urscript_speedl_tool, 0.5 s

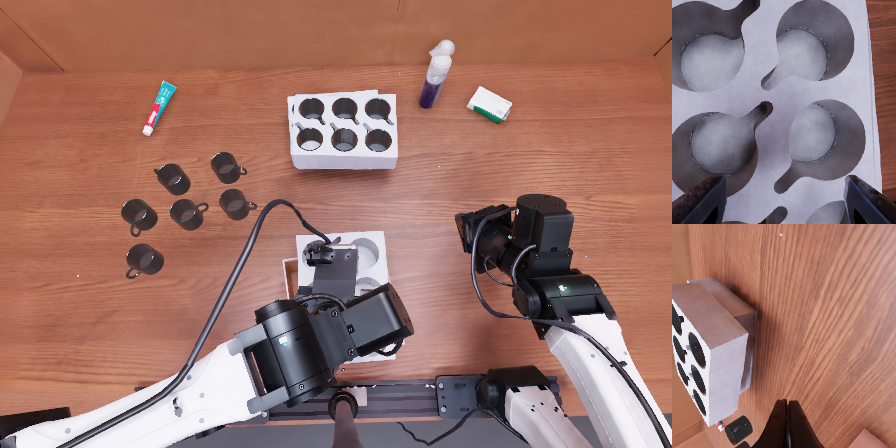R 221 642 235, -28 69 67, 25 72 -65, 0. L 11 588 84, 18 90 40, 98 -16 -7, 57. Camera 795, 0 94 33, 100 0 0

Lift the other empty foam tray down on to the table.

speedl(in_tool([0.001, 0.000, 0.000, 0.00, 0.00, -0.01]), a=5) # right
rq_move(255) # right
speedl(in_tool([0.000, -0.001, -0.001, 0.01, 0.01, 0.00]), a=5) # left
rq_move(93) # left
